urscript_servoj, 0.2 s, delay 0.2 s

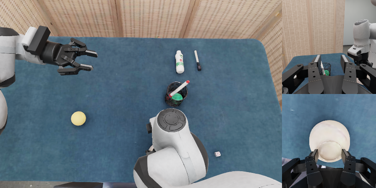R joints 27 -11 6 -171 7 148 -38, 221 -104 72, -19 -7 -98, 34 -94 0, 49. L joints -2 24 25 -118 -72 65 102, 485 177 293, -12 -99 0, -99 12 0, 42. Camera 173 -14 830, 36 2 -93, 8 -100 1
servoj([0.4723, -0.1951, 0.1113, -2.9851, 0.1301, 2.5862, -0.6699]) # right
rq_move(107) # right
servoj([-0.0284, 0.4162, 0.4444, -2.0676, -1.2615, 1.1305, 1.7741]) # left
rq_move(129) # left

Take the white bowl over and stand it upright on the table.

servoj([0.4758, -0.2926, 0.0960, -2.9941, 0.1586, 2.5000, -0.6980]) # right
rq_move(227) # right
rq_move(127) # left
